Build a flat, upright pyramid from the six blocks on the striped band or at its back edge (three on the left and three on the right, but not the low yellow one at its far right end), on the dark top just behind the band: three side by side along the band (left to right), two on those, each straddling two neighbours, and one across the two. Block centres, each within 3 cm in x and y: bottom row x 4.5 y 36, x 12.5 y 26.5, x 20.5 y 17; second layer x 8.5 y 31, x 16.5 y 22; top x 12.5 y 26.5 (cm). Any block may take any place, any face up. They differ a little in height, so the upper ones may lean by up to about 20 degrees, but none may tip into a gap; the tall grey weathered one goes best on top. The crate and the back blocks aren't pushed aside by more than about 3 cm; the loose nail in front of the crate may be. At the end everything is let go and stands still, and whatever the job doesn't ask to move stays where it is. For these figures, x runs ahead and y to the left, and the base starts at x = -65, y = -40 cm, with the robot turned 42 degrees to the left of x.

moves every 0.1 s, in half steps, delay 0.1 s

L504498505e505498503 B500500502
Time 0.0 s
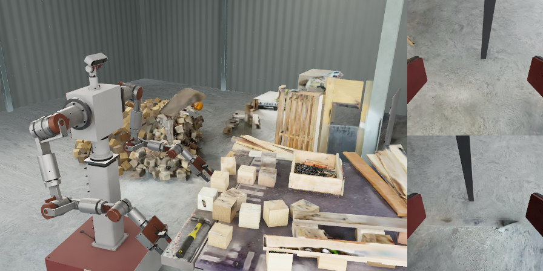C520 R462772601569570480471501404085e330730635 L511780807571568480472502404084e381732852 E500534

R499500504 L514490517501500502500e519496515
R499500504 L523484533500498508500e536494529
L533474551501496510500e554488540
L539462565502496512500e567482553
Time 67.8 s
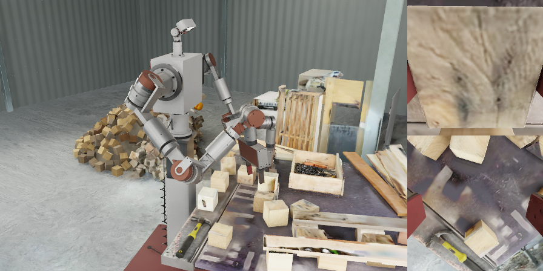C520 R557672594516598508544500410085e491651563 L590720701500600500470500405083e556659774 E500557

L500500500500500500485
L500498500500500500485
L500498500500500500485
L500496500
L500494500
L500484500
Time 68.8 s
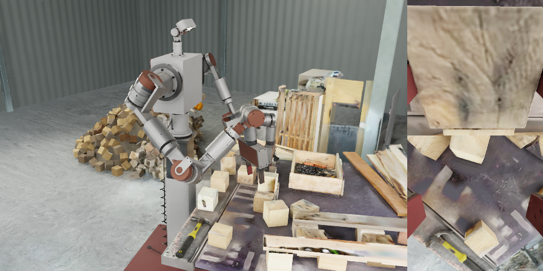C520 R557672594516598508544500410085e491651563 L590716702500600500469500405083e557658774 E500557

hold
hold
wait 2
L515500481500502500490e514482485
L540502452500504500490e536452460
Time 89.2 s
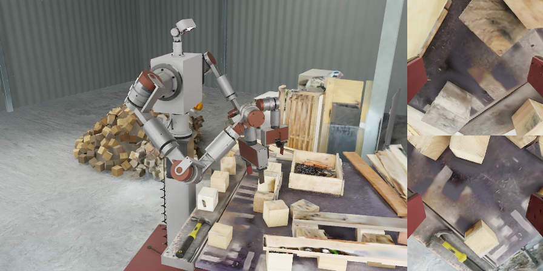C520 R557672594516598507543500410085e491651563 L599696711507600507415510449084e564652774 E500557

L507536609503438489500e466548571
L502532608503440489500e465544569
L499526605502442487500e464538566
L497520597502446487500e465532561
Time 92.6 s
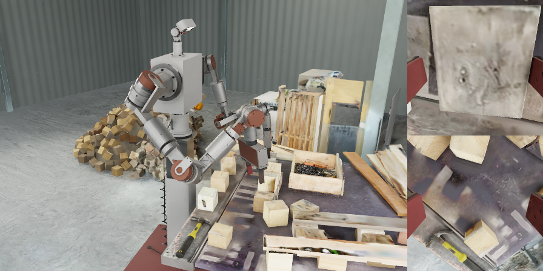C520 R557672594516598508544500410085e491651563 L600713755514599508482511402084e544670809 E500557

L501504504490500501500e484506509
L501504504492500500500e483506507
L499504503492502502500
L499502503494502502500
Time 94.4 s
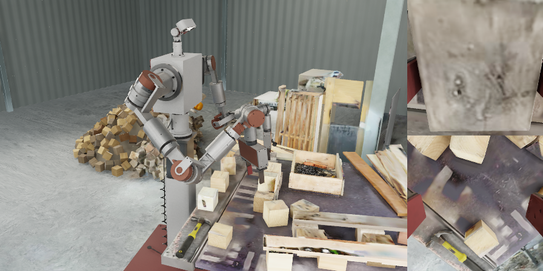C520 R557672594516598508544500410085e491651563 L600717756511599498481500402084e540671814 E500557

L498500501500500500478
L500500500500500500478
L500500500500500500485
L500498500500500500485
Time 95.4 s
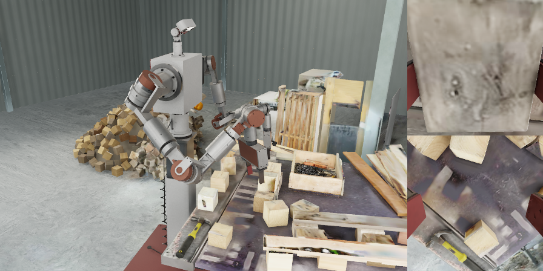C520 R557672594516598508544500410085e491651563 L600715757511599498481500402078e540671814 E500557

L500482500
L502494499
hold
hold
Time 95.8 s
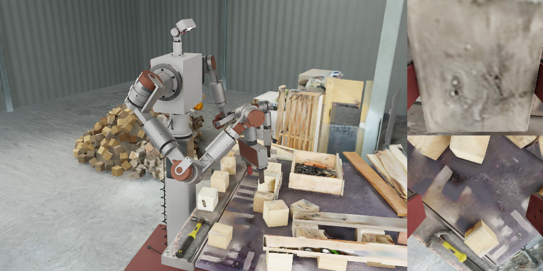C520 R557672594516598508544500410085e491651563 L600713757512599498481500402078e544669811 E500557

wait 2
L502484474496510501490e516494485
L508440410491536505490e557474447
L508382343485568507490e603444401
L500332310485588505490e627412375
L487312322489594499490e625388370
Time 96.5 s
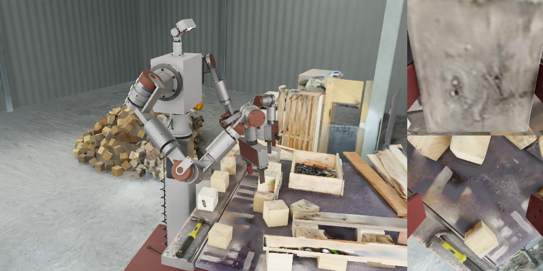C520 R558672594516598508544500410085e492651563 L600696735505599488448492415078e555663800 E500557

L479330364494584495490e598388391
L482388420496554495490e558422430
L491452469499522498490e523466472
L499490496
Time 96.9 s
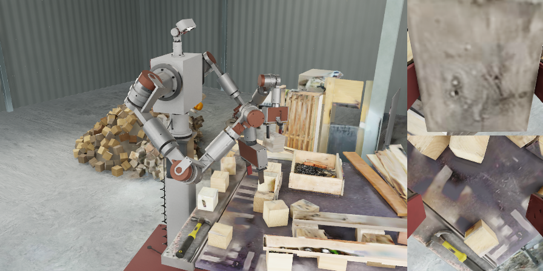C520 R557672594516598507543500410085e491651562 L597668710499598483413490452078e573645781 E500557

hold
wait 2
L500500492500504500490e501498496
L494502468499514498490e501492483
L490506440497528499490e504482467
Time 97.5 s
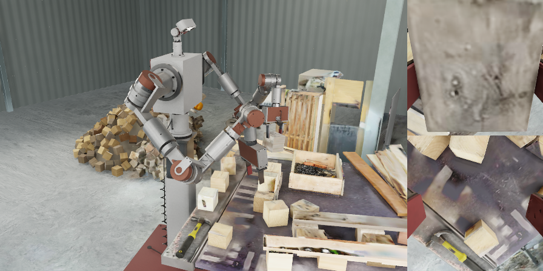C520 R557672594516598507543500410085e491651562 L596668709498599484411491455078e573643779 E500557

L485508419497540499490e507474454
L482510403497548497490e507466441
L478512396498552494490e505460436
L476512396498552494490e502456432
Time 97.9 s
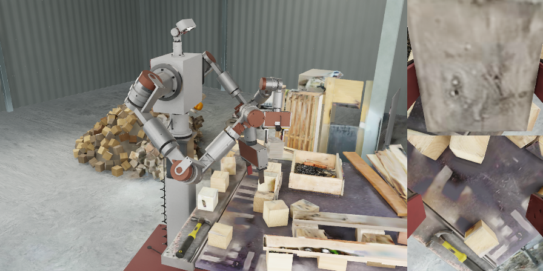C520 R557672594516598507543500410085e491651563 L593670691495598483401492485078e574638769 E500557

L477510400498552494490e501454435
L479510412498546492490e498456440
L484508428500540492490e497462451
L488506447500530494490e496468461
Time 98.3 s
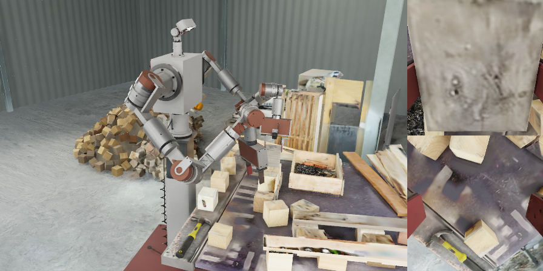C520 R557672594516598507543500410085e491651563 L589673672493599484403497522078e574630757 E500557

L494500468499516496490e497482478
L498500488499506498490e500494492
hold
hold
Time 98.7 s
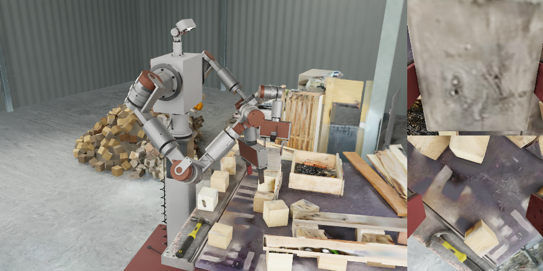C520 R557672594516598507543500410085e491651563 L587674666494599485406499533078e574626752 E500557

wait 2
L501508502
L503518501
L503520501
L501516502
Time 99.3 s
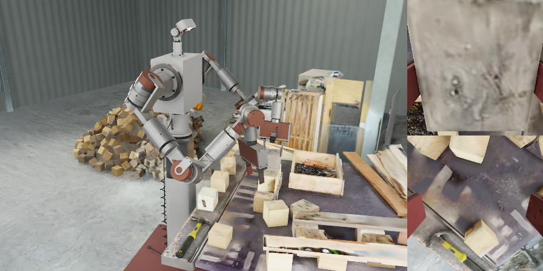C520 R557672594516598507543500410085e491651563 L587676666494599484406500533078e574627753 E500557

L501510502
L501508502
L500506500
hold
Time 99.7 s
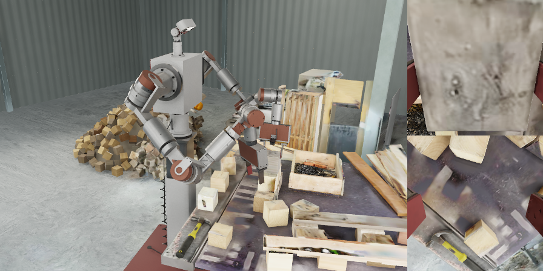C520 R557672594516598507543500410085e491651563 L587678666494599484406499533078e573628753 E500557

hold
L500500500500500500514
L500500500500500500507
hold
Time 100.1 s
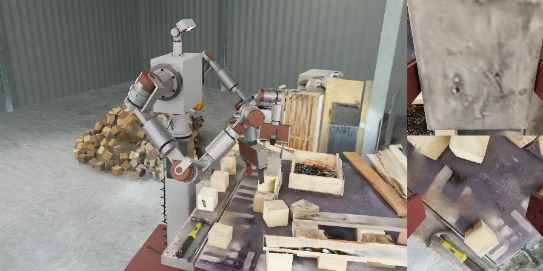C520 R557672594516598507543500410085e491651563 L587678666494599484406500533084e573628753 E500557

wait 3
L501494502
L501488502
L501480504
L501472504
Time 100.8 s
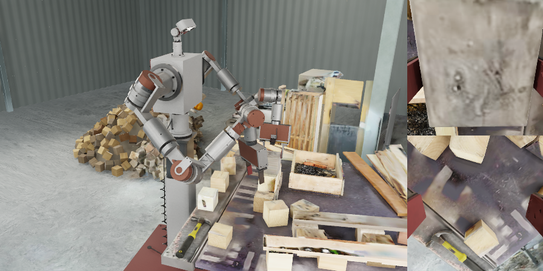C520 R557672594516598507543500410085e491651563 L588677666494599484406500533084e573628753 E500557

L501470504
L503470503
L503482503
L501494502
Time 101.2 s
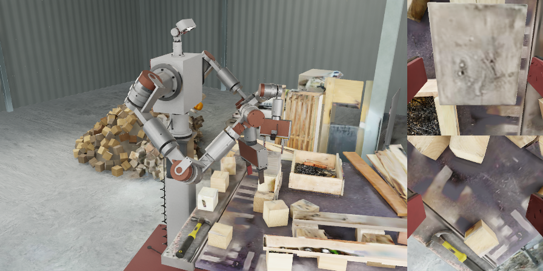C520 R557672594516598507543500410085e491651563 L588672667494599484406500533084e575626753 E500557

hold
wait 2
L505500511501496502500e500508508
L519498542499484503500e501528531
L537498585497470505500e498556561
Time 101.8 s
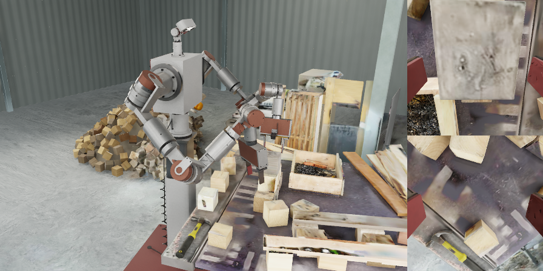C520 R557672594516598507543500410085e491651562 L589671669494599484405499530084e575628755 E500557

L556502631497458505500e492576588
L565504668497446505500e483584606
L566506697501438502500e475584615
L557508710504438499500e468576613
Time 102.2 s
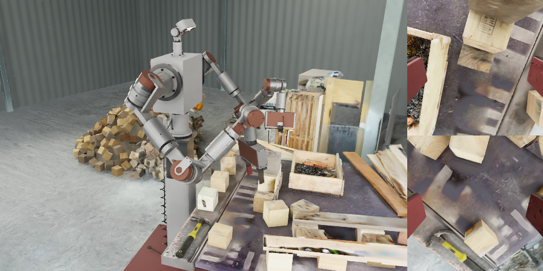C520 R557672594516598507543500410085e491651562 L601671699497598480400496496084e572642773 E500557

L542506701503442497500e465562603
L522504665503452497500e467546582
L509502604503470497500e480526550
L502500541502490499500e491508519
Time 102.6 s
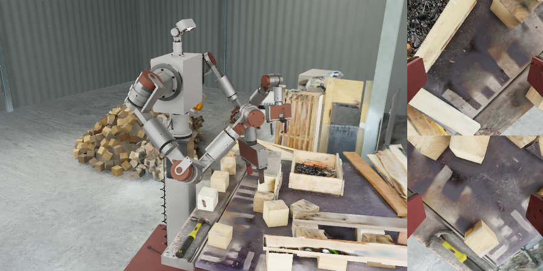C520 R558672594516598508544500410085e491651563 L608672738507598484410499457084e566653792 E500557

L500500508
hold
hold
hold
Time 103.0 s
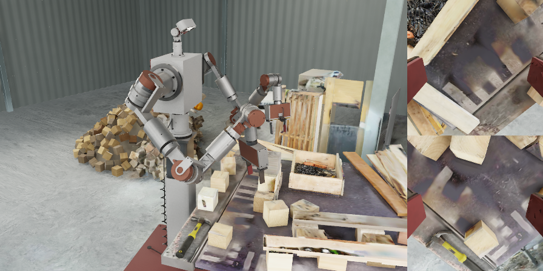C520 R558672594516598508544500410085e491651563 L608672739507598484410499456084e565654794 E500557

hold
hold
hold
hold
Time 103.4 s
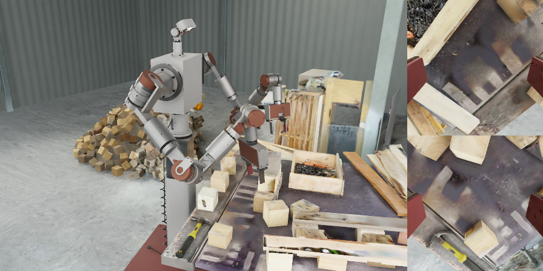C520 R558672594516598508544500410085e491651563 L608672739507598484410499456084e565654794 E500557

hold
hold
hold
hold
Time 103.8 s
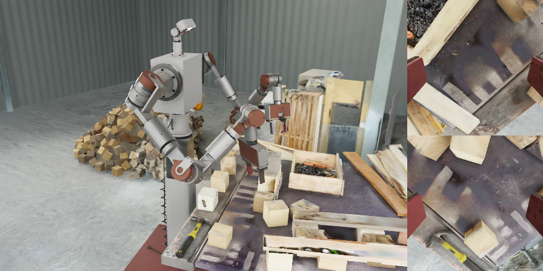C520 R558672594516598508544500410085e491651563 L608672739507598484410499456084e565654794 E500557

hold
hold
hold
hold
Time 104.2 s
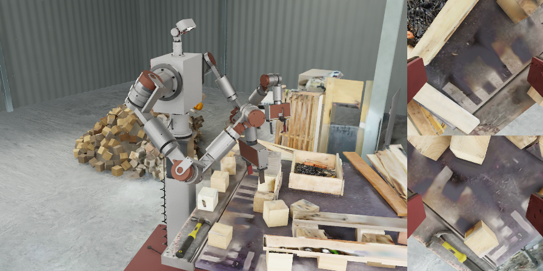C520 R558672594516598508544500410085e491651563 L608672739507598484410499456084e565654794 E500557

done
